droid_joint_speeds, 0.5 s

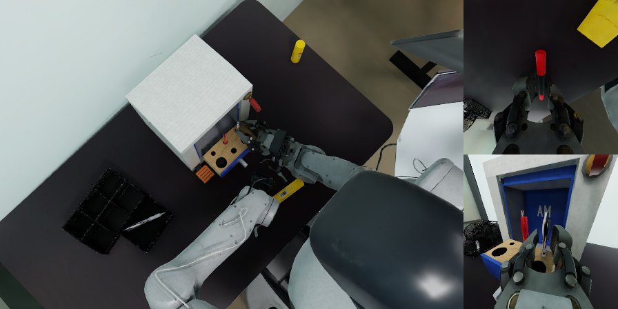R joints -92 -77 70 -87 -83 -1 -36, 454 -106 180, 88 34 33, 35 -93 1, 24. L joints 15 -74 21 -98 21 18 -69, 254 46 12, -2 7 -100, -94 -33 -1, 14. Camera 253 126 1334, 14 -13 -98, -70 -71 0

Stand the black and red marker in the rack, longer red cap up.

[-0.08, 0.04, 0.01, -0.10, 0.01, 0.01, 0.00, 0.80, -0.04, 0.05, -0.02, -0.09, -0.02, 0.03, -0.02, 0.94]
